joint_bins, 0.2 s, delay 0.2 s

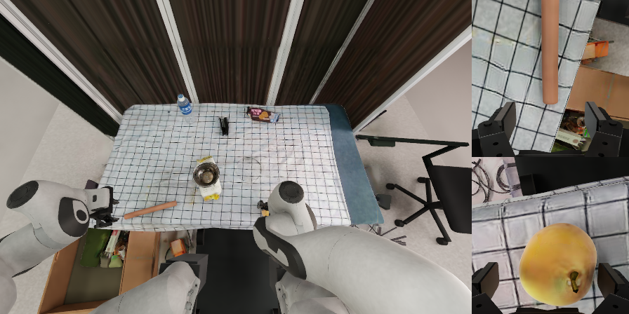R joints 4 -6 17 -170 5 162 161, 294 -151 64, -3 -2 -100, 16 99 -3, 85. L joints 26 -18 21 -161 11 143 65, 257 510 153, 0 0 -100, -95 -30 0, 60. Camera 192 0 874, 41 3 -91, 4 -100 -2

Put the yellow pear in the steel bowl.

130 127 126 128 129 127 127 255 128 128 128 128 128 128 128 179
